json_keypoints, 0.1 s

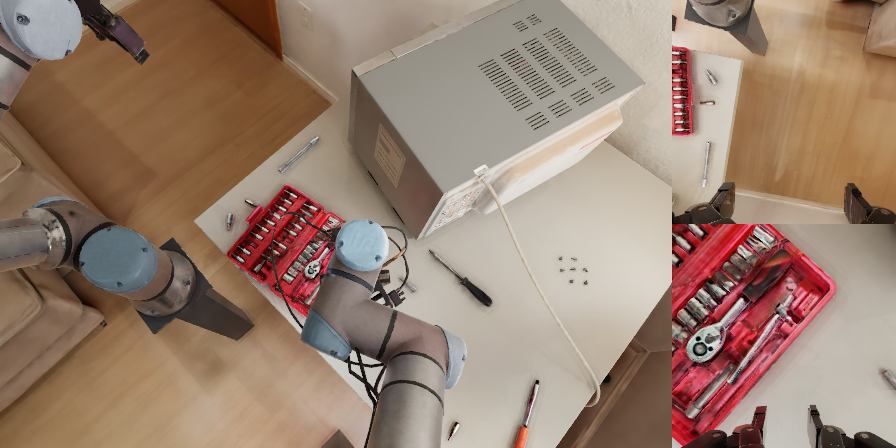R 308 -7 73, 0 0 -100, 79 -61 0, 36. L 250 534 374, 18 4 -98, -22 97 0, 88. Camera 160 -116 928, 24 26 -93, 74 -67 0
{"right": {"points": [308.2, -7.8, 192.6, 285.8, 9.6, 72.7, 329.7, -24.5, 72.5]}, "left": {"points": [228.3, 528.6, 492.4, 237.5, 585.9, 374.4, 261.6, 481.1, 374.4]}}

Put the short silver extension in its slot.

{"right": {"points": [403.1, -71.2, 184.9, 375.1, -65.7, 65.0, 430.2, -76.5, 64.7]}, "left": {"points": [228.2, 528.7, 492.4, 237.5, 585.9, 374.4, 261.6, 481.2, 374.4]}}
